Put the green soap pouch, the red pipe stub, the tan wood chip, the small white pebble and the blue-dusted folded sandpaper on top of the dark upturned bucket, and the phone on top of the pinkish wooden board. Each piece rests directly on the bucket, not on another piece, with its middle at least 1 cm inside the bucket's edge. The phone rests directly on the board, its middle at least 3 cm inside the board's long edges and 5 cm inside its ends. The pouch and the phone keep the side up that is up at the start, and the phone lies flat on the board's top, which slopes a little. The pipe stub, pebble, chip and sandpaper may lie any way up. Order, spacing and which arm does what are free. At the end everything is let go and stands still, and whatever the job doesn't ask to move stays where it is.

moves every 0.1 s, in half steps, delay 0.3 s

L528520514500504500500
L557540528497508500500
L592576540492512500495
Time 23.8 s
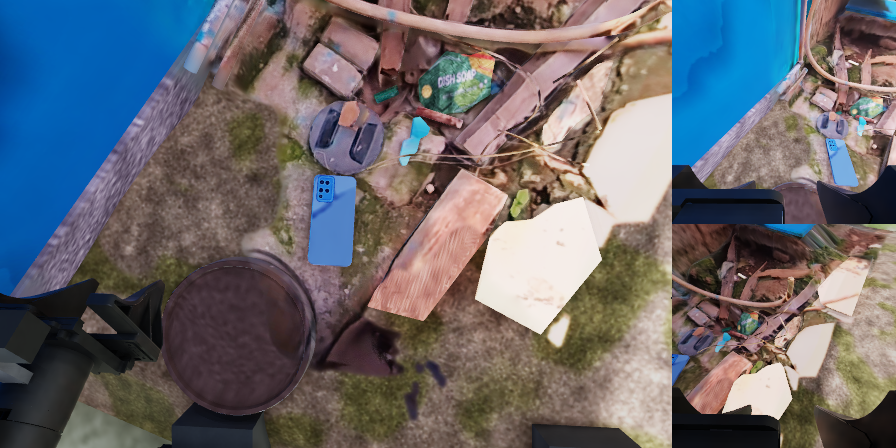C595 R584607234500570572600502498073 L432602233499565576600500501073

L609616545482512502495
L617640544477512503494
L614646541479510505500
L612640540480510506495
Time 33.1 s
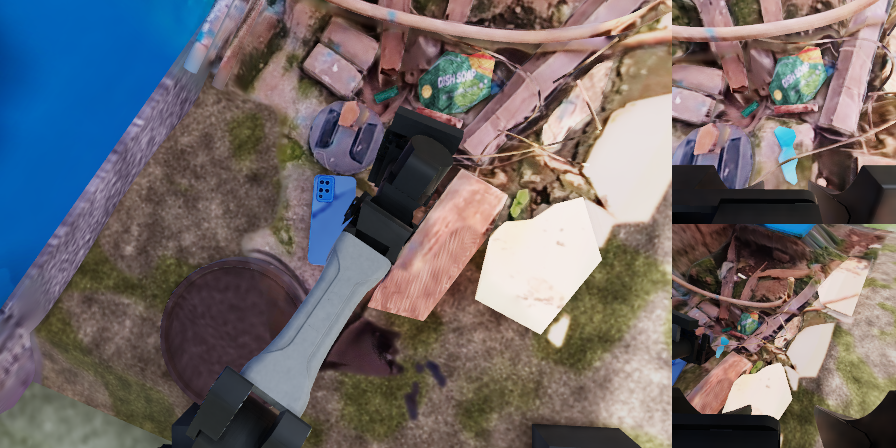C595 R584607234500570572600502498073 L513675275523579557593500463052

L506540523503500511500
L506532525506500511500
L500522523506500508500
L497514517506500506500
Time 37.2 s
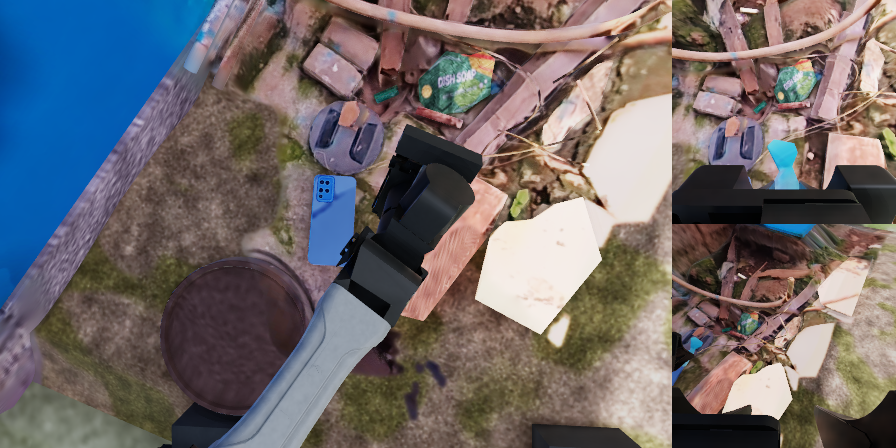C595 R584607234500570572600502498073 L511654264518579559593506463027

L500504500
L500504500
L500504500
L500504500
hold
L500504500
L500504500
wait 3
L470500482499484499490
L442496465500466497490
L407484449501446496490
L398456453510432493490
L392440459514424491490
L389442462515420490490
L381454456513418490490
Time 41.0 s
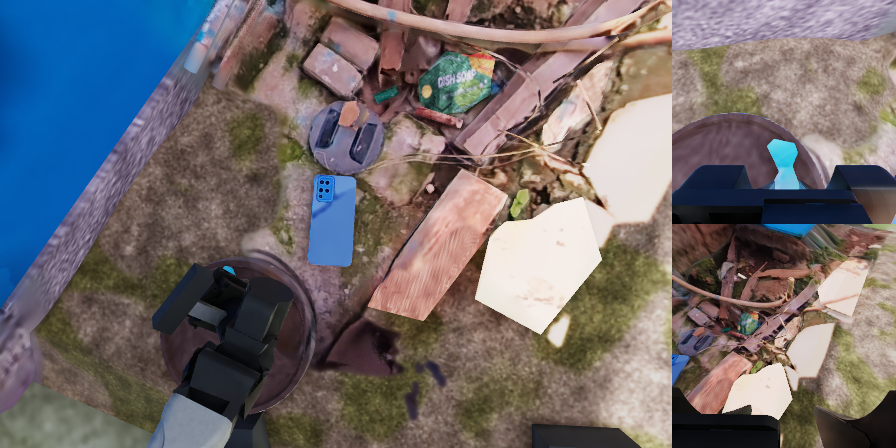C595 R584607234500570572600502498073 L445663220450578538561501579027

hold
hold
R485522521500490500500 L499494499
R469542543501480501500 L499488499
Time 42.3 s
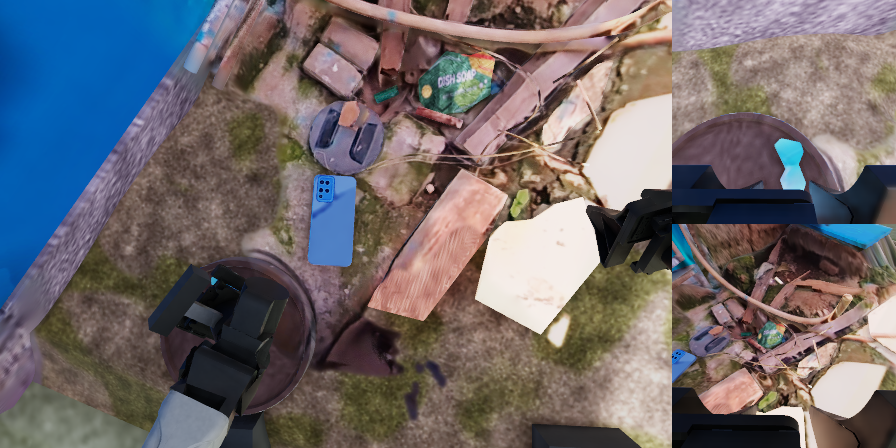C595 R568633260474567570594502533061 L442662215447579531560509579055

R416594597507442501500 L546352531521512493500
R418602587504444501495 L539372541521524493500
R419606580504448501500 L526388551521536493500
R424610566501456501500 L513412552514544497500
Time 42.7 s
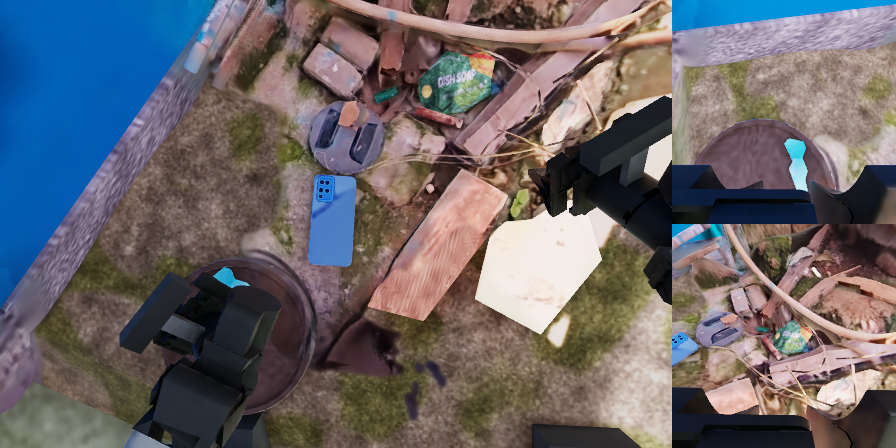C595 R556650277456566561582502557051 L444643216448579532561509579055

R430614555501464501500 L508424552510550498500
R437616539500474500500 L501432554508552500500
R445616528499482501500 L499434552507556501500
R456600516497488500500 L499430555510560501500
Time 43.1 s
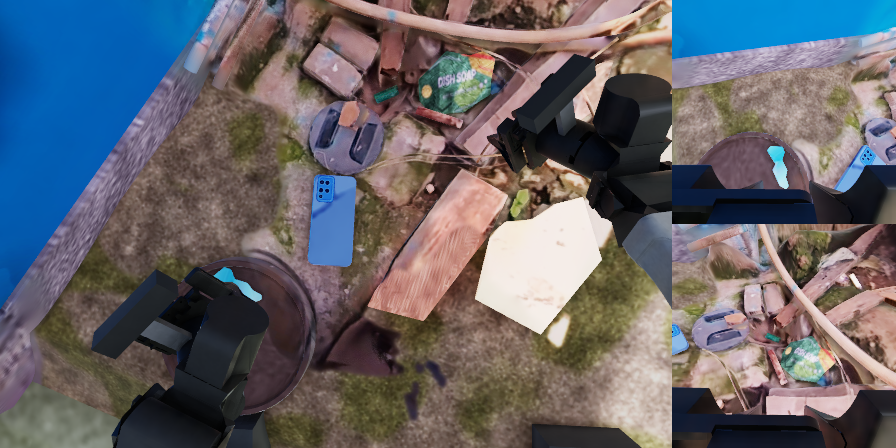C595 R547664289444565552569502572050 L446633223455577545572501570055

R466582512497492500500 L501428557510562501500
R479552505 L501426559510566501500
R487530502 L505424564511570503500
R492520500 L507422568513574501500
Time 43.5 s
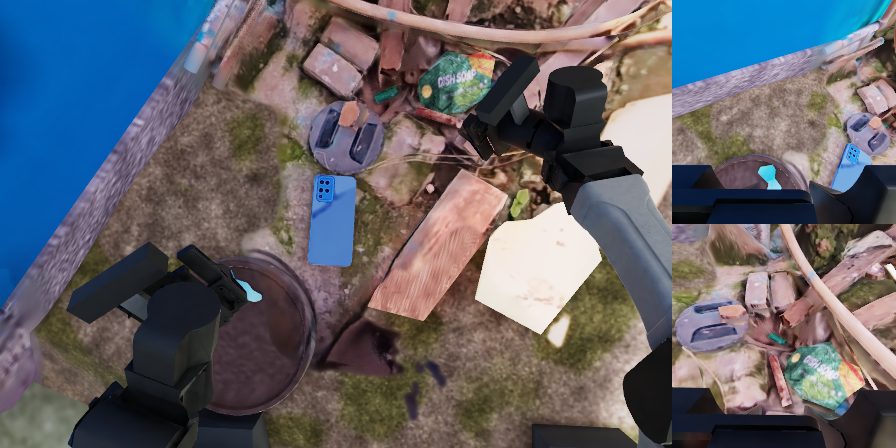C595 R539679294440565547563502577050 L443629231467576555586500552055

R492520500 L508424572514578503500
R493524496 L507430576513580504500
R493528493 L508436578511584503500
R494528492 L511436575513582504500
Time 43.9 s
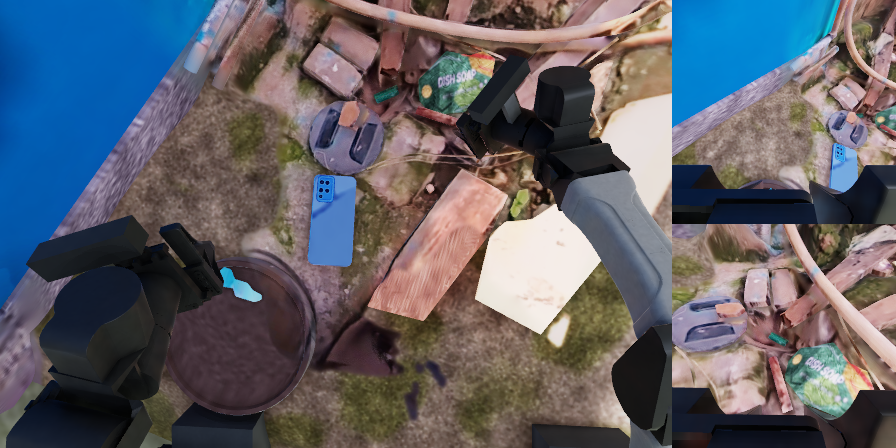C595 R538681295440564547563502578050 L440621242485574566597498525055

R494520492 L512436568514578503500
R494506497 L519448544513558501500
R497496503 L522458524511540500500
R500494503 L521468510508524500500
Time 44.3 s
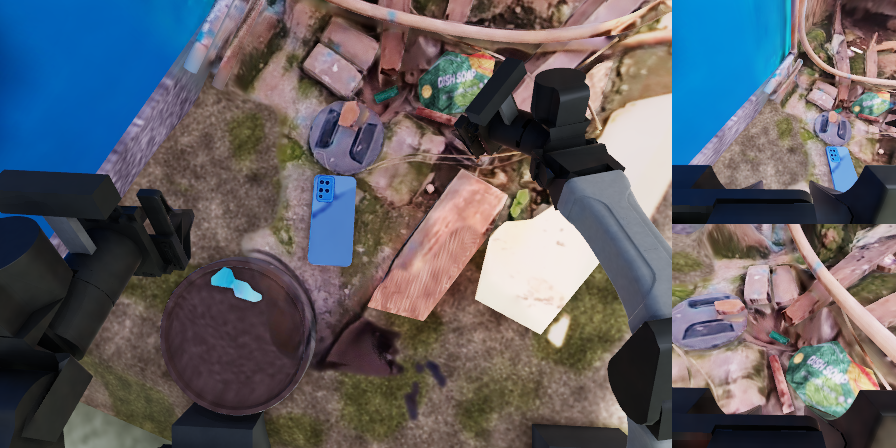C595 R537684295440565546562502578050 L436615254507572569600498492055

R501496501 L517470508508514500500
L511470508508508500500
L509470508507506501500
L507474507506506500500
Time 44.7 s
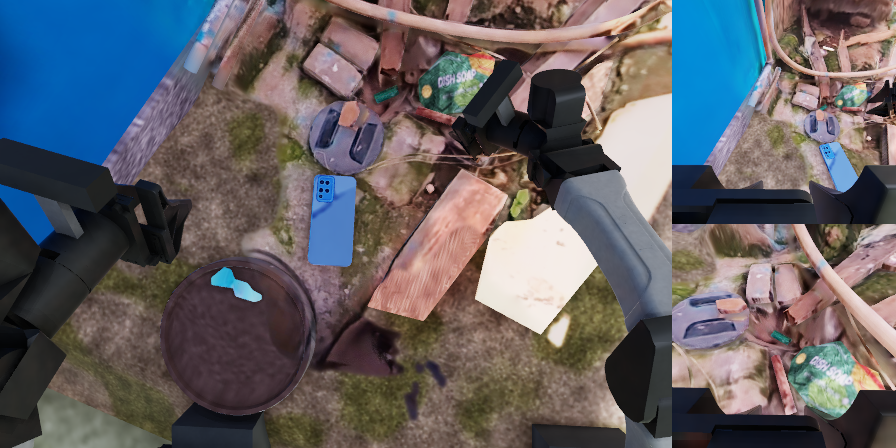C595 R537685295439565546562502579050 L437613258520571568597498474055

L507484504
L506496500
hold
hold
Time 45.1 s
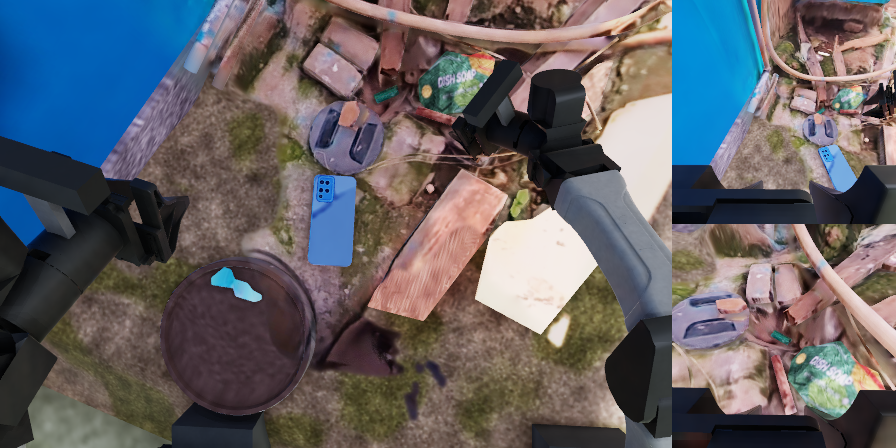C595 R537685295439565546562502579050 L438610259522568570596499471055

R490510507
R480520514
R469530523
R463542517
R466548515496502499495
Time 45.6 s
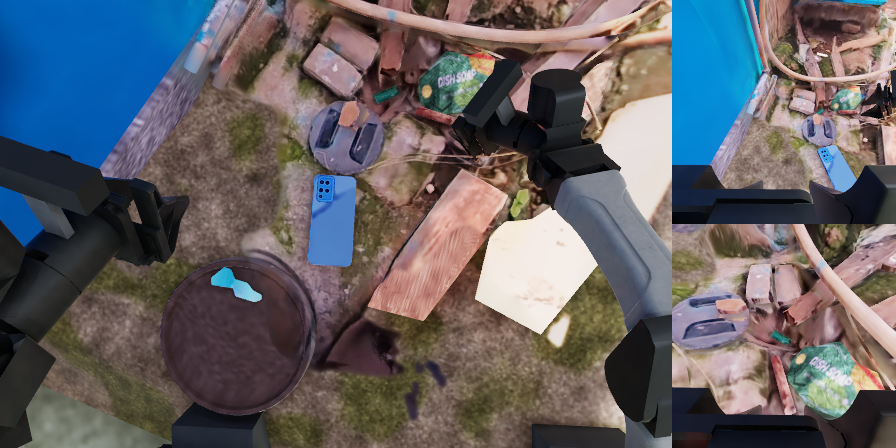C595 R536684297439564547561501579050 L438610259522569569596499470055

R472546515496504499495
R483536512496506499500
R493530507496506499500
R499520504496506499493
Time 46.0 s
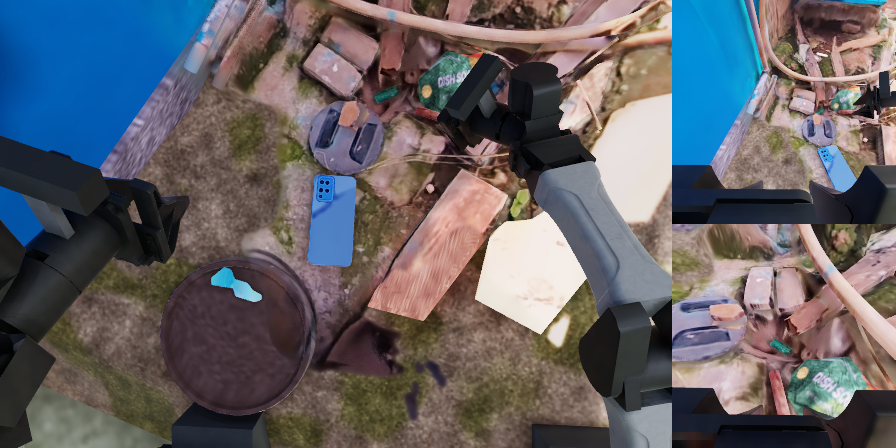C595 R530689300437563546559501580045 L438610259522569569596499470055

R501514501497506497493
R501512499496506496500
R501514499496506496500
R501512499496506499500
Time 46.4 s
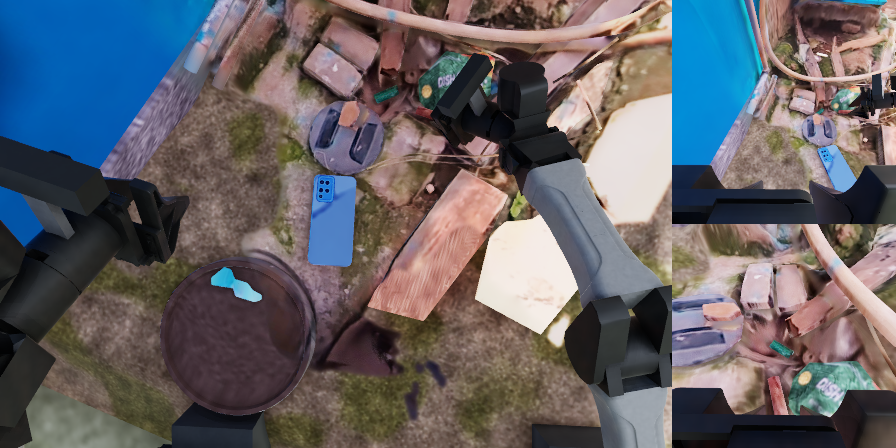C595 R529692301437563546560501580034 L438610259522569569596499470055

R501512499496504499500
R501514496
R500510497497502497463
R499506499499502499463
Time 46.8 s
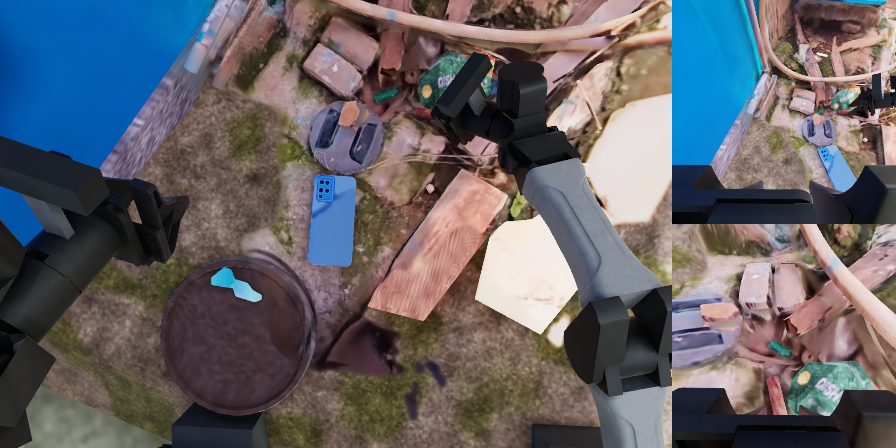C595 R529692301438564546561501580038 L438610259522569569596499470055

R499500501500502500479
R501498501500500500488
R501498501500500500488
R501498501501500501488
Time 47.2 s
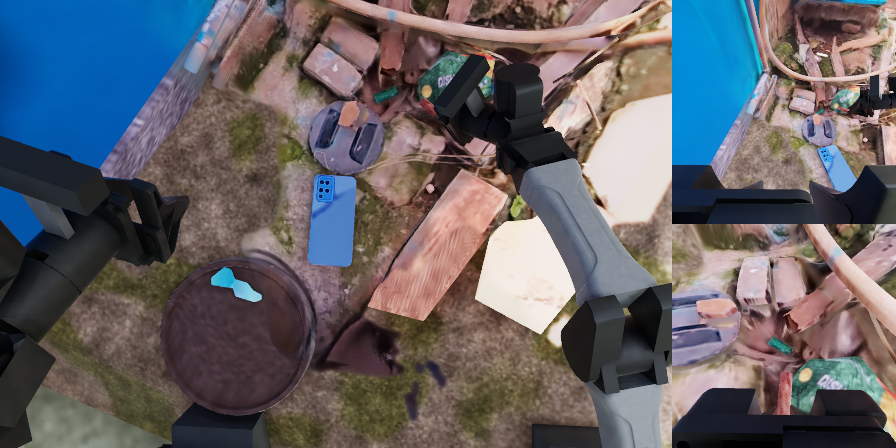C595 R529694301439565546561502579013 L438610259522569569596499470055

R504476499
R507454496
R515424487
R522386486
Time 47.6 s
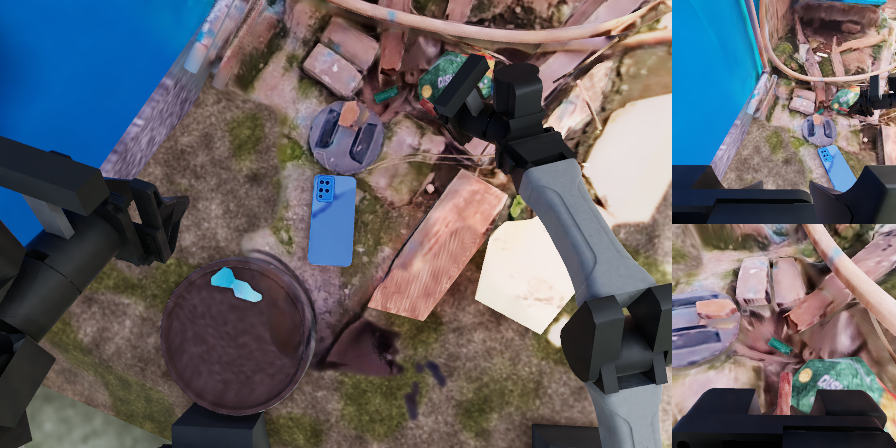C595 R528693301439565546562501579013 L438610259522569569596499470055

R535346481
R530358495509498503490
R552350489509500503490
R562364482510500501490
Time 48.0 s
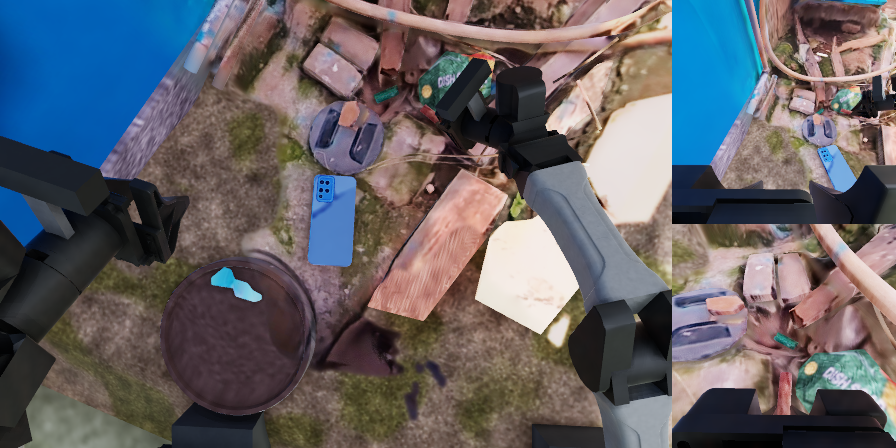C595 R529688296439567543561505579013 L438610259522569569596499470055

R565370462
R549378470507496501490
R534388477509494503490
R518416484510494504490
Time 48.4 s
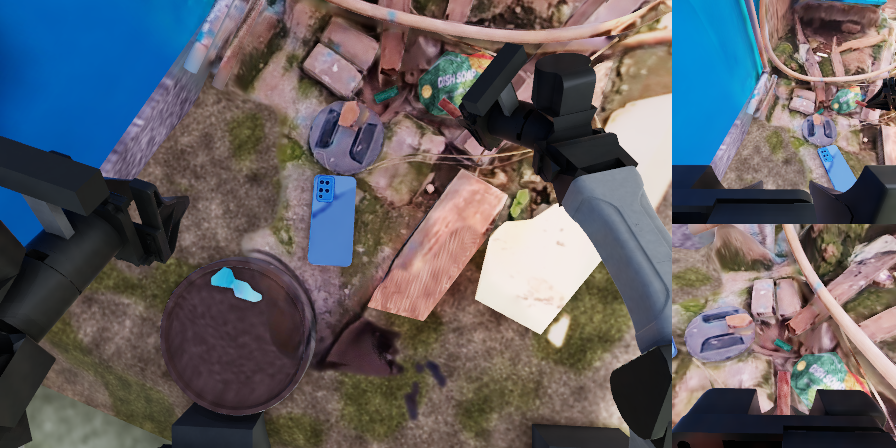C595 R536673294441567545563504578013 L438610259522569569596499470055

R510446487507494504490
R506464489506494503490
R507468490504496501490
R507466490504496501490
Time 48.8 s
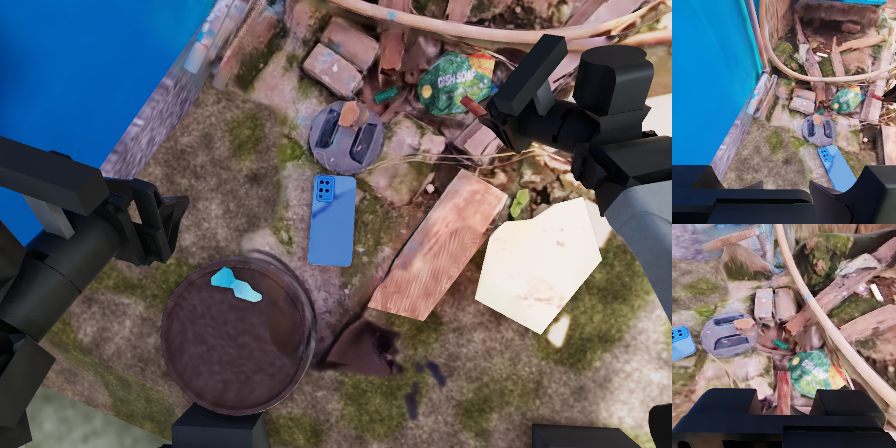C595 R541661291441566546563503578013 L438610259522569569596499470055

R506466491504496501490
R506466497506496503490
R504468501506498503490
R503478500
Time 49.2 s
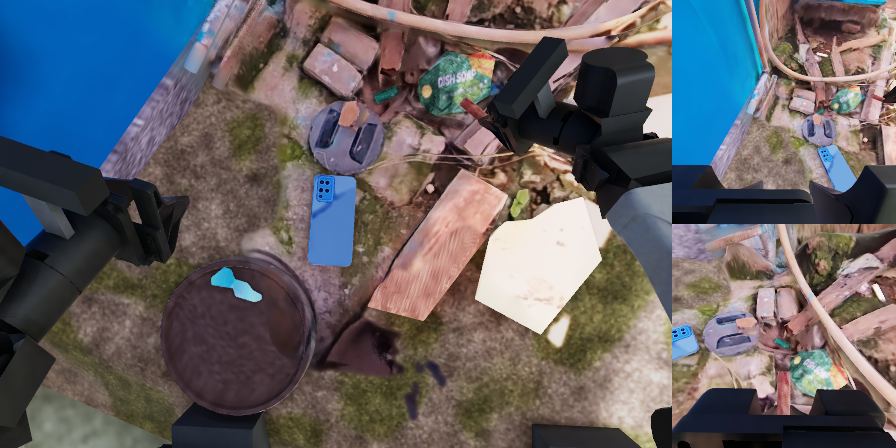C595 R541661290440567544562504578013 L438610259522569569596499470055

R500494500
R499506499
R500510497
R499510499
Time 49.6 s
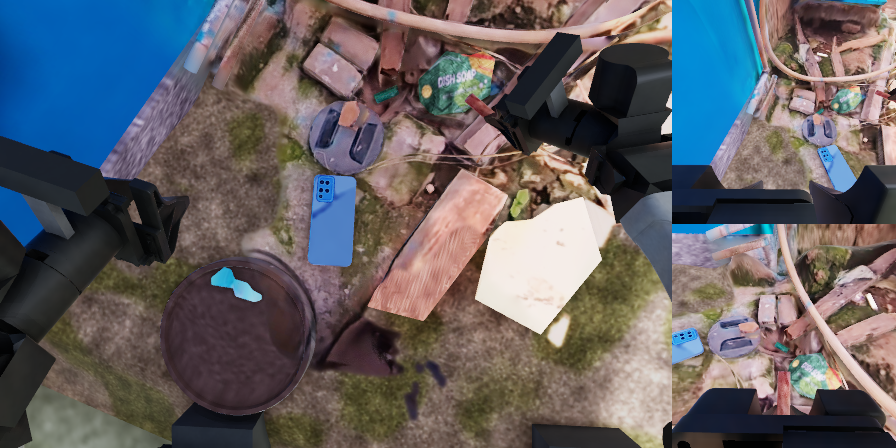C595 R542656291439564546561502579013 L438610259522569569596499470055

R499508499
R500506500
R499506499
R500506500
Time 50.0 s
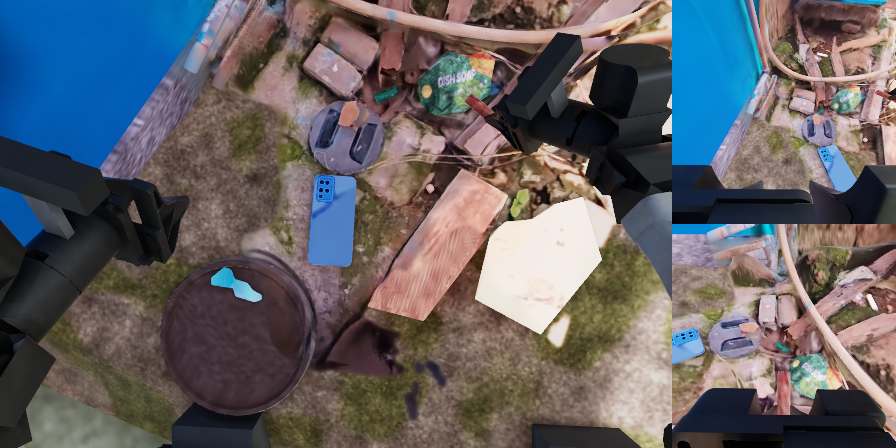C595 R542656290439564546561502579013 L438610259522569569596499470055

R500506500
R500506500
R500506500
R500506500
R500506500
R500506500
R500506500
R500506500
R466502478500498500490
R433500454500496500490
R396494424499494501490
R364466413501492501490
R355440414507494504490
R360432420510496504490
R372440420509500503490
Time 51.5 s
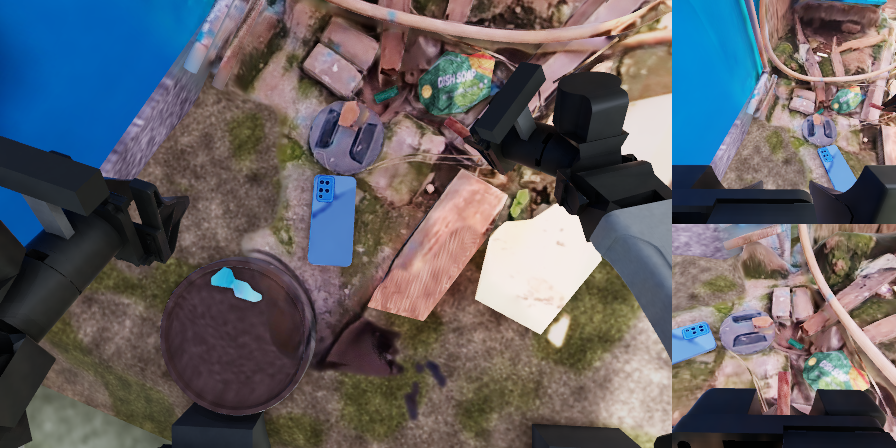C595 R532662282438566541558504581013 L438610259522569569596499470055

R377454417504502501490
R379462415503502503490
R376462415503502503490
R377458417504502504490
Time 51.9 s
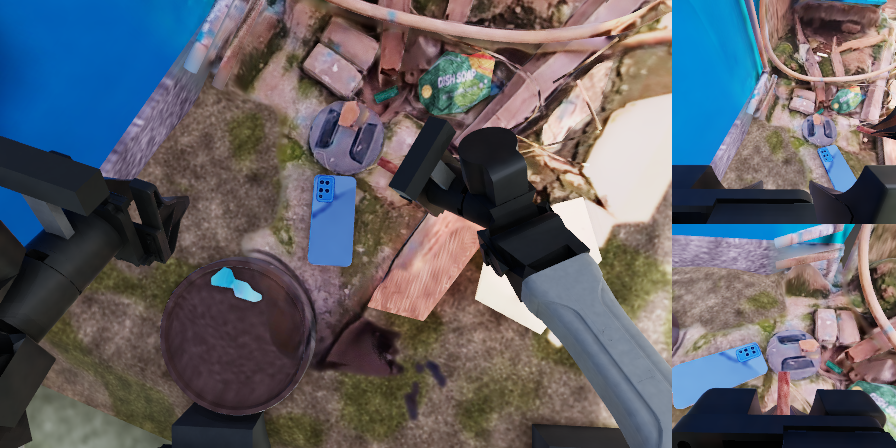C595 R507657266433564538551503586013 L438610259522569569596499470055

R373454418507502504490
R372450422509502506490
R368446427507502507490
R361442434509502508490
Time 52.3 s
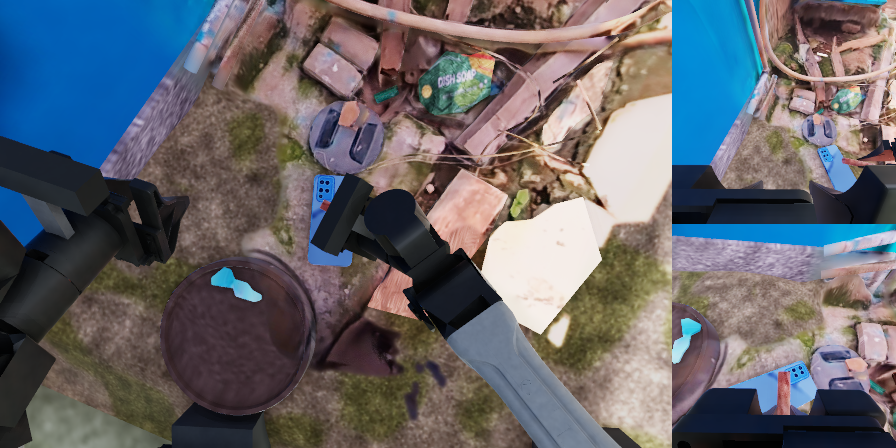C595 R485657249432565533546503589013 L438610259522569569596499470055

R361456434507502507490
R368484427503502503490
R370500421500502500490
R376512427501502501490
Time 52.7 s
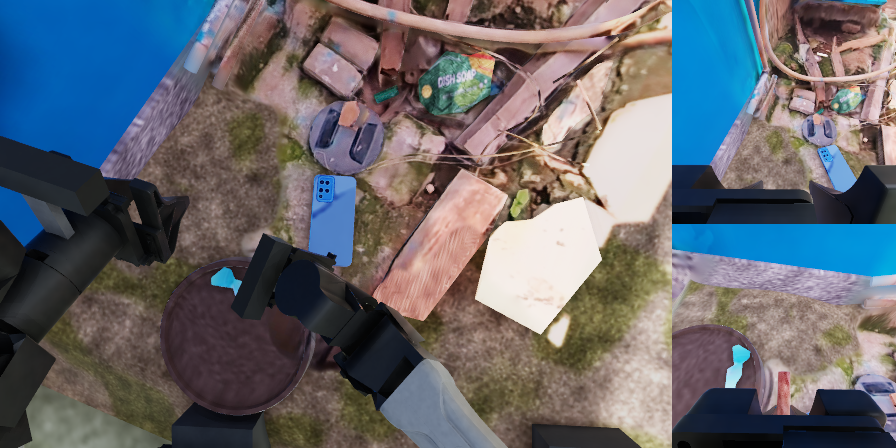C595 R459648232427561531540501592013 L438610259522569569596499470055

R378514434503502503490
R407538455503506503490
R433566471501508504490
R462576488501508501490
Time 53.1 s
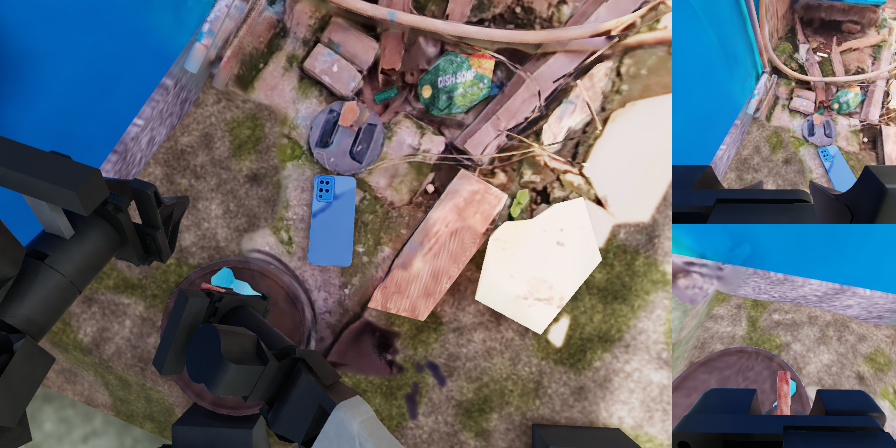C595 R440649219427562528536501593013 L438610259522569569596499470055

R476576496500508500490
R483550503501508501490
R485522507503508506490
R486506509503506506490
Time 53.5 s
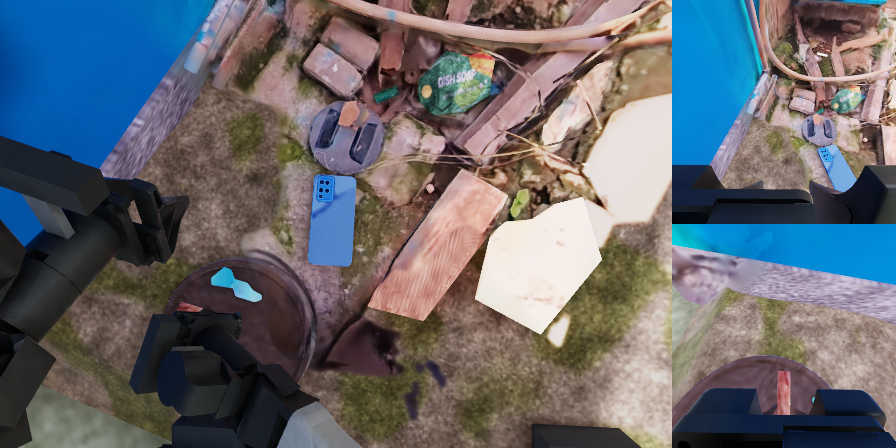C595 R430662211427563527536501593013 L438610259522569569596499470055

R490508504
R493510502
R493506502
R493506502
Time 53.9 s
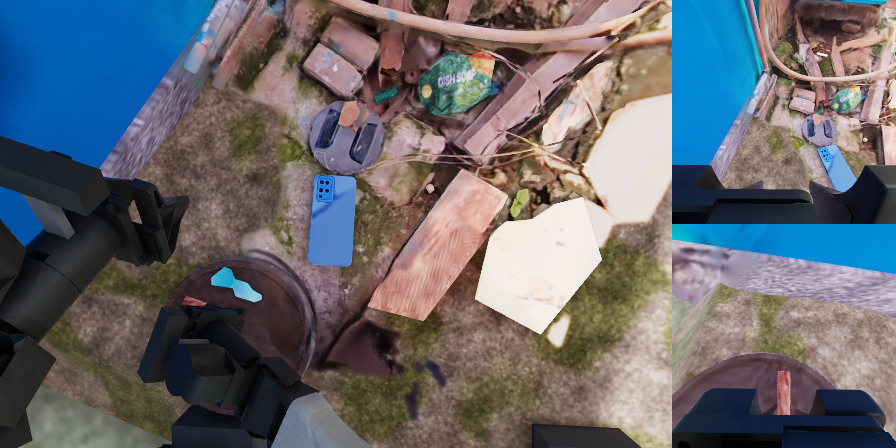C595 R429664212426561529537501593013 L438610259522569569596499470055

R493508502
R493508502
R494506500
R499506499
R500506497
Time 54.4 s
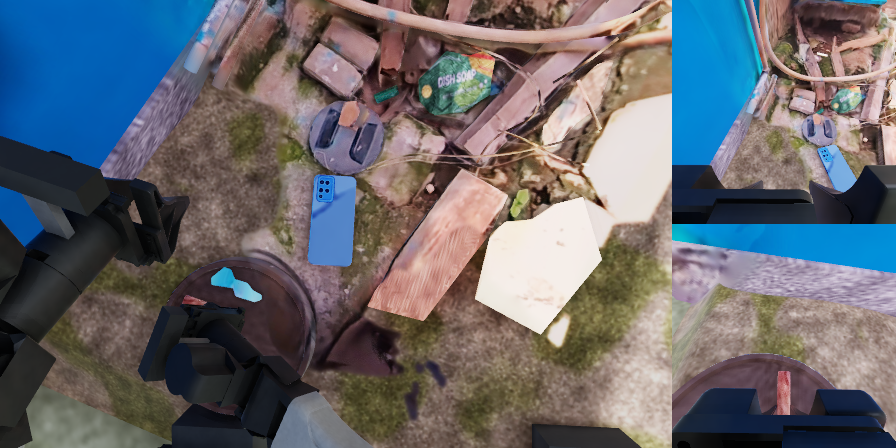C595 R428664212426561530538501592013 L438610259522569569596499470055

R500506497
R500506497
R500506497
R500504497
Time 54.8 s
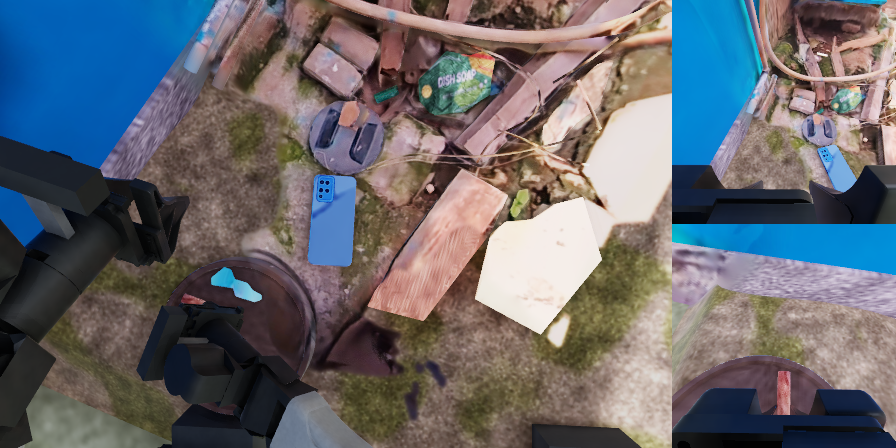C595 R428664213426560531539501592013 L438610259522569569596499470055

R500504497
R500504497
R500504497
R503504497
R503504497
R503504497
R503504497
R503504497
R503504497
R503504497
R501504499
R501500499
R501496499
R501494499500500497519
R501492499500500497519
R501488499500500500517
R493474504
R494444509503500506500
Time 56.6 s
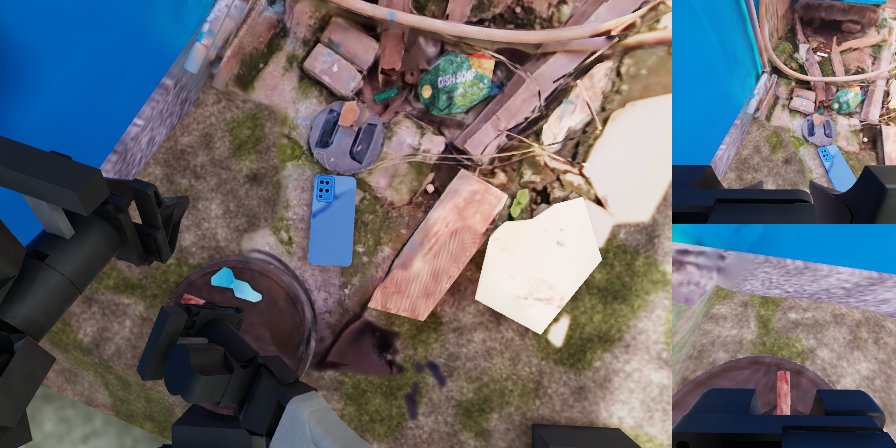C595 R428665212427562530539501592023 L438610259522569569596499470055

R496420510
R506374506504502507500
R513328504506502511500
R537292505507504515500
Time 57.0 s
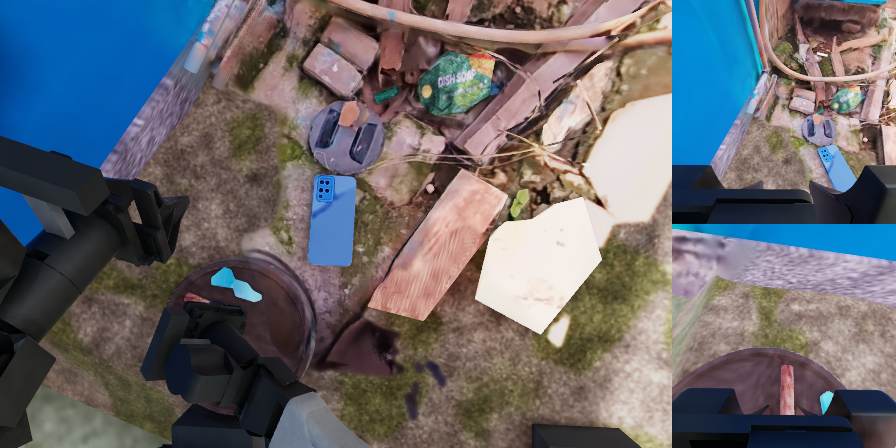C595 R429667211429564529539501592031 L438610259522569569596499470055

R558268506510506521500
R598302523509512520500
R628354535507518515500
R652408553504524510506 L519522512
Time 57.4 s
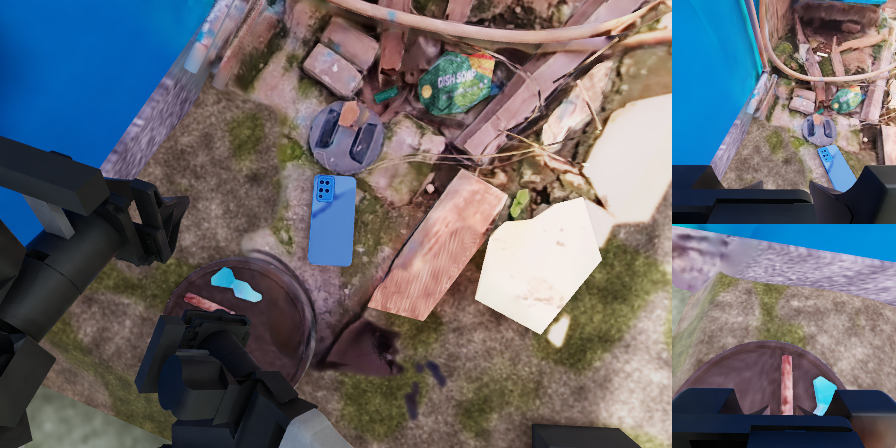C595 R436653208431567528539501592031 L438610259522569569596499470055

R662440560503528506506 L537544525499504501500
R661442556503528506506 L567576543496508501500
R656432552504526507500 L587608554492512500500
R651420552509526511500 L597634558487512502500
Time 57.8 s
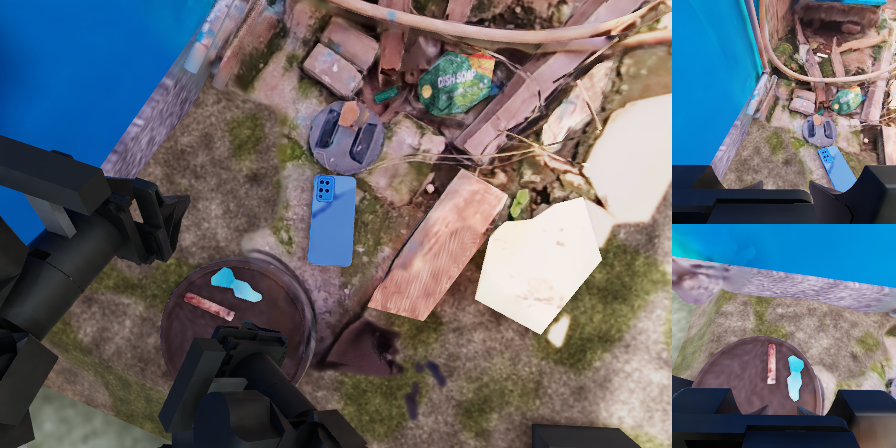C595 R455640211432565533545502589035 L439610260522568570595500470055

R651418552510526513500 L597640555487510502500
R652428548510524510506 L596632557490510502500
R653436546509522508506 L594622561493510502500
R652442542507520507505 L593610568496510501500
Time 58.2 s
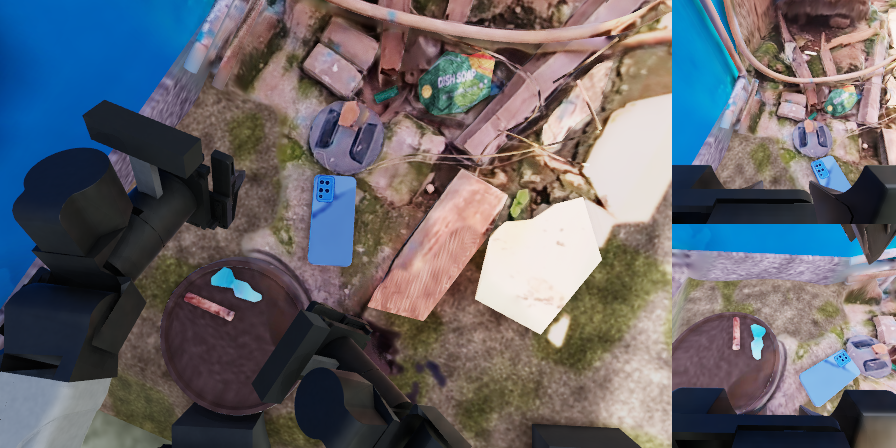C595 R481639218439568541558502582038 L453625270527568568593500463055

R653444538509518506500 L593598579500510500500
R653448535509516506505 L583592575503508500500
R652450533510516504500 L572594573504506499500
R650452532509514503505 L555598562
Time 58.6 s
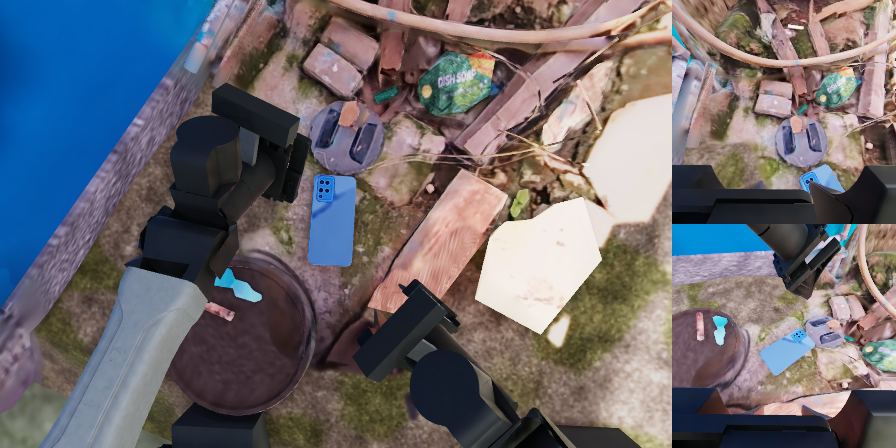C595 R507635225446568550570503571044 L468648278530574561590499456055

R650456529509512503500 L543600556
R647456529511512503500 L532582545
R645458526511510503500 L527564538
R625458521511508500500 L522530529
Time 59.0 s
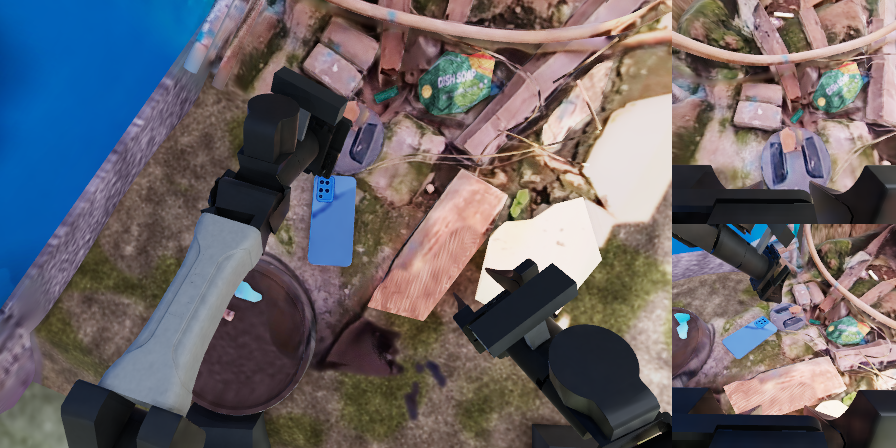C595 R533633232454569557580503560050 L478665287533573560588499453055

R609460517511504500500 L520506525506500497500
R562458511514498500500 L519496521506500497500
R527454510516494501500 L519496521506500497500
R504454507516492501500 L516502515
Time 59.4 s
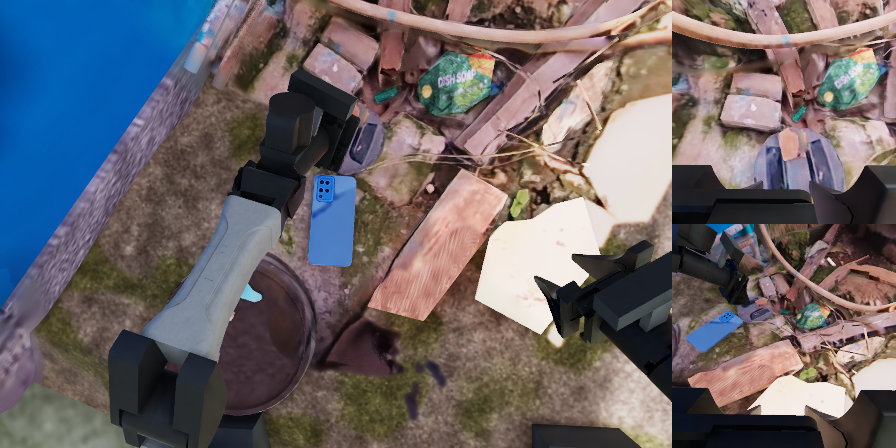C595 R557632237462570560586504550051 L479676290532575559588499453055

R502454507516494501500 L517504514
R503454508516496501500 L514506508
R506454508516498501500 L510506504
R506458508514498500500 L503502503
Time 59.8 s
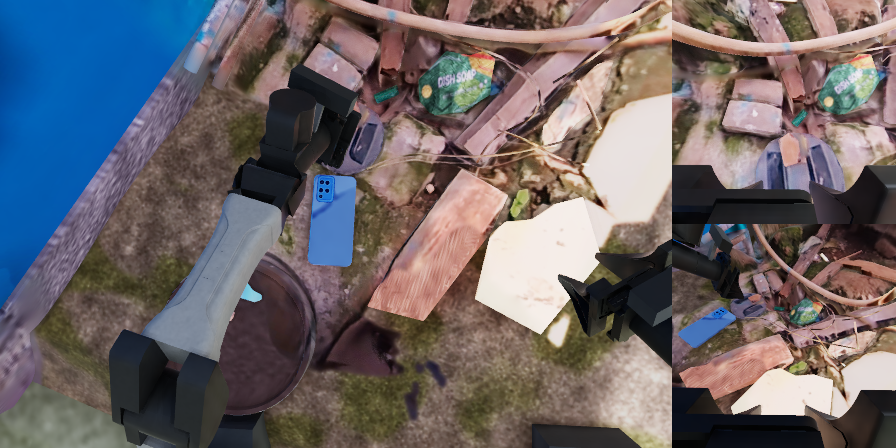C595 R563632237461570560586505550051 L480675292532573560588499453055

R506466508511500500500
R504480507506500500500 L499496504
R503492503 L497498503
hold
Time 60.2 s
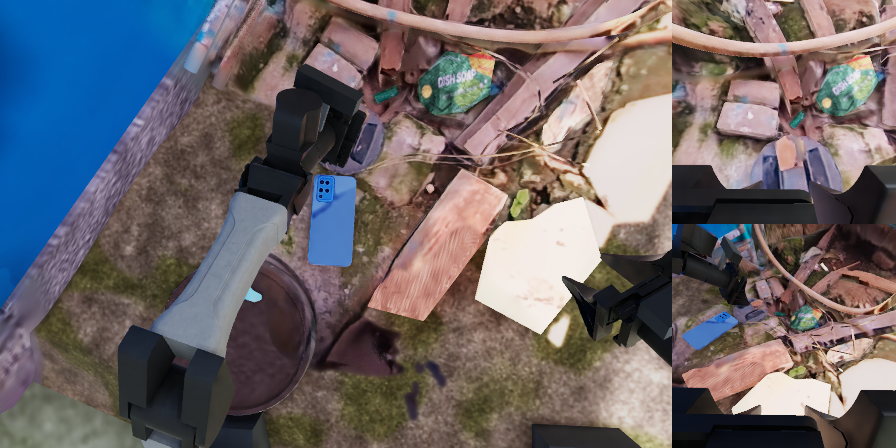C595 R563628237460567562585503552051 L482676292533573560588499453055

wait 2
L503512508499496501500
L510524518497492506500
L513536524496488507500
L519544521494486509500
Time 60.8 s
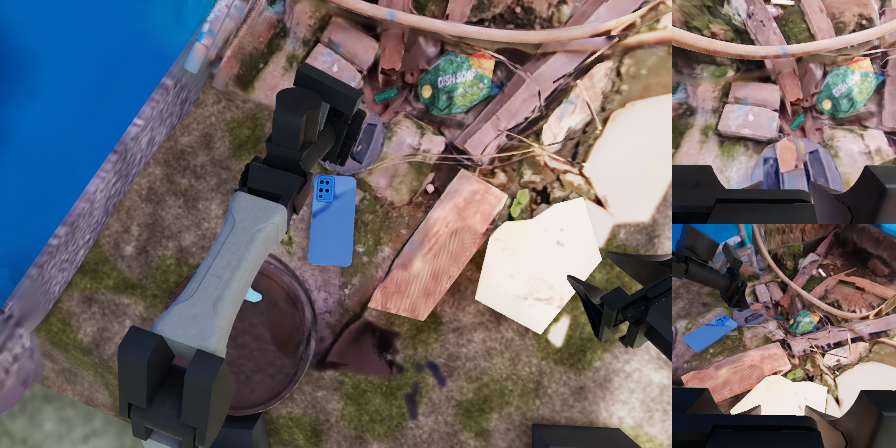C595 R563627238460566563585502552051 L482676294533572561588499453055

L520542517494488509500
L519534518496488507500
L511524514497490506500
L506518511500494503500
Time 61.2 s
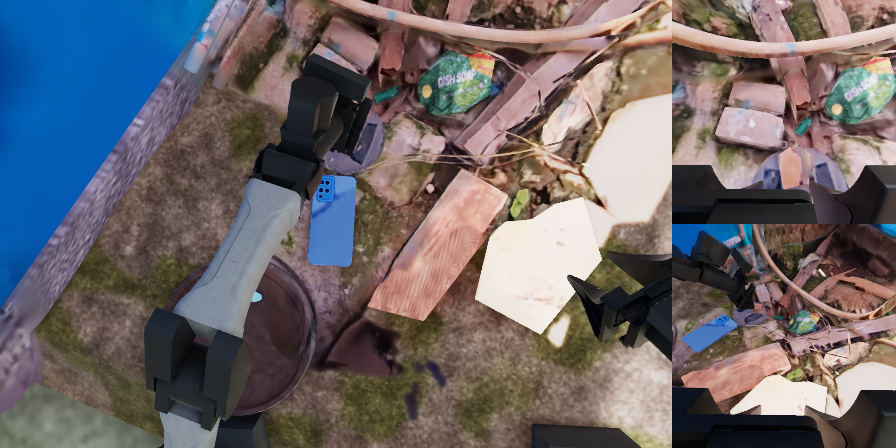C595 R563627238460566563585502552051 L484681298527574561591501458055

L503510503499496501489
L501506499499498501489
L501504496
L503504494
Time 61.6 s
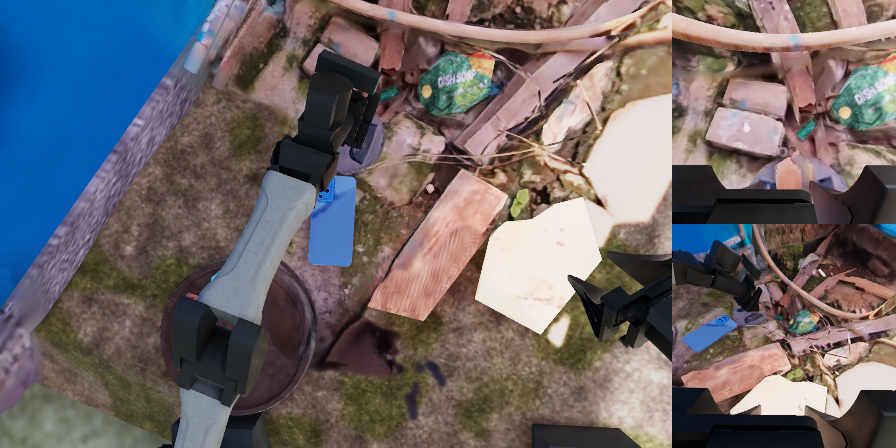C595 R563627238460566563585502552051 L486685300523575562592503462050

L503504494
L503504494
L503504494
L503504494497502500460
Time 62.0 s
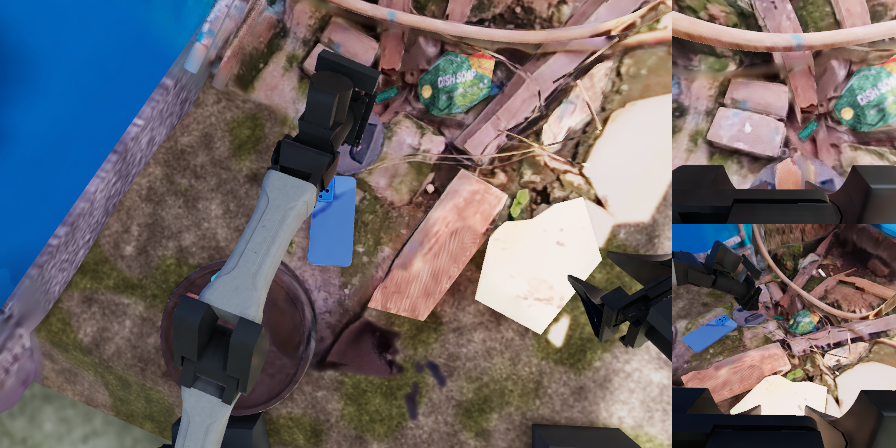C595 R563627238460566563585502552051 L486685301522575562593504463045

L503504494497502500460
L501502496497500500471
L503502497499500499473
L501502499499500499473
L501502499500500500473
